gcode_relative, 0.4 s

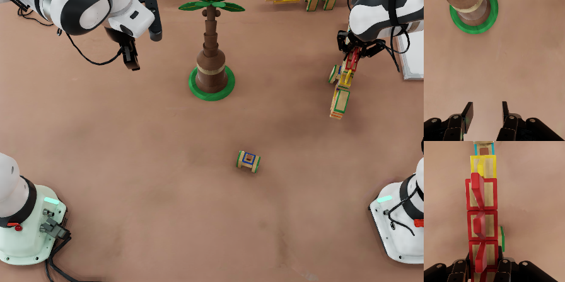R 444 -419 122, -3 1 -100, -31 -95 0, 32. L 337 216 263, 0 0 -100, -98 -20 0, 42. Camera -236 -6 1048, 40 2 -92, 0 -100 -2

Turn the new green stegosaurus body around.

T1 G91 G1 X-0.2 Y-0.3 Z0.3 A0.0 B0.0 C0.0 S0.1
T2 G91 G1 X0.0 Y0.0 Z0.0 A0.0 B0.0 C0.0 S42.1
